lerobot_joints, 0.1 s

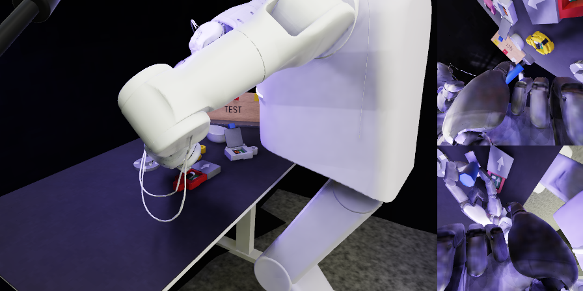R joints 109 -11 -26 93 -95 11 12, 346 133 204, -4 3 -100, -32 -95 -1, 35, tips -46 -75 199, -43 -116 198, -21 -78 100, -1 -80 94, 19 -83 88. L joints 43 -60 9 101 -70 -28 5, 413 96 122, 15 -89 -43, 99 16 -1, 17, tips -29 89 196, -29 116 197, -12 79 104, 7 80 96, 27 83 87. Camera -261 777 498, 57 -72 -40, -78 -62 0
{"right_j1.pos": 108.5, "right_j2.pos": -11.4, "right_j3.pos": -25.9, "right_j4.pos": 92.8, "right_j5.pos": -95.4, "right_j6.pos": 11.0, "right_j7.pos": 11.8, "right_grip.pos": 37, "right_thumb_x.pos": -46.4, "right_thumb_y.pos": -75.4, "right_thumb_z.pos": 198.7, "right_index_x.pos": -42.6, "right_index_y.pos": -116.4, "right_index_z.pos": 197.7, "right_middle_x.pos": -21.1, "right_middle_y.pos": -77.6, "right_middle_z.pos": 99.5, "right_ring_x.pos": -0.9, "right_ring_y.pos": -80.1, "right_ring_z.pos": 93.9, "right_little_x.pos": 19.0, "right_little_y.pos": -82.5, "right_little_z.pos": 87.8, "left_j1.pos": 43.3, "left_j2.pos": -60.0, "left_j3.pos": 9.3, "left_j4.pos": 101.0, "left_j5.pos": -70.4, "left_j6.pos": -27.6, "left_j7.pos": 5.3, "left_grip.pos": 18, "left_thumb_x.pos": -28.9, "left_thumb_y.pos": 89.0, "left_thumb_z.pos": 196.3, "left_index_x.pos": -28.7, "left_index_y.pos": 115.9, "left_index_z.pos": 197.0, "left_middle_x.pos": -12.2, "left_middle_y.pos": 78.6, "left_middle_z.pos": 103.9, "left_ring_x.pos": 7.2, "left_ring_y.pos": 80.4, "left_ring_z.pos": 95.7, "left_little_x.pos": 27.0, "left_little_y.pos": 82.5, "left_little_z.pos": 87.4}

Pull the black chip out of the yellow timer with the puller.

{"right_j1.pos": 109.2, "right_j2.pos": -14.7, "right_j3.pos": -25.4, "right_j4.pos": 93.2, "right_j5.pos": -91.5, "right_j6.pos": 14.0, "right_j7.pos": 5.8, "right_grip.pos": 40, "right_thumb_x.pos": -46.1, "right_thumb_y.pos": -76.2, "right_thumb_z.pos": 198.5, "right_index_x.pos": -42.3, "right_index_y.pos": -115.6, "right_index_z.pos": 197.5, "right_middle_x.pos": -21.2, "right_middle_y.pos": -77.7, "right_middle_z.pos": 99.4, "right_ring_x.pos": -0.9, "right_ring_y.pos": -80.1, "right_ring_z.pos": 93.9, "right_little_x.pos": 18.9, "right_little_y.pos": -82.6, "right_little_z.pos": 87.7, "left_j1.pos": 45.7, "left_j2.pos": -49.9, "left_j3.pos": 10.1, "left_j4.pos": 96.4, "left_j5.pos": -72.2, "left_j6.pos": -32.9, "left_j7.pos": -6.0, "left_grip.pos": 0, "left_thumb_x.pos": -28.9, "left_thumb_y.pos": 88.8, "left_thumb_z.pos": 196.3, "left_index_x.pos": -28.7, "left_index_y.pos": 115.9, "left_index_z.pos": 197.0, "left_middle_x.pos": -12.2, "left_middle_y.pos": 78.6, "left_middle_z.pos": 103.9, "left_ring_x.pos": 7.2, "left_ring_y.pos": 80.4, "left_ring_z.pos": 95.7, "left_little_x.pos": 27.1, "left_little_y.pos": 82.5, "left_little_z.pos": 87.4}
